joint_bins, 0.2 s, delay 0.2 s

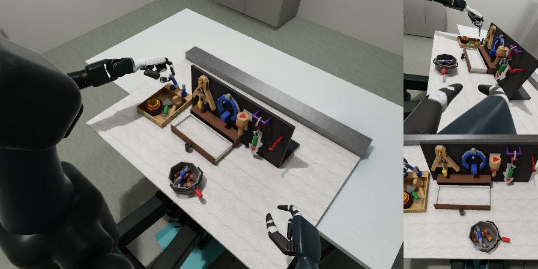R joints -2 -72 -12 -7 31 -4 32, 380 -352 258, 30 89 -33, 94 -22 26, 24, tips -6 70 200, 0 112 197, -12 80 139, -35 88 135, -57 99 133. L joints -61 54 -51 25 -14 5 -8, 627 289 191, 26 -75 -61, 96 28 7, 13, tips -15 91 187, -7 157 172, 5 111 123, 28 117 119, 51 127 115. Camera 28 -422 942, 47 43 -77, 67 -74 0

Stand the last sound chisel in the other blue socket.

128 129 127 128 127 129 129 79 128 128 128 128 128 128 128 128 128 128 128 128 128 128 128 114 120 117 149 139 139 118 0 128 128 128 128 128 128 128 128 128 128 128 128 128 128 128
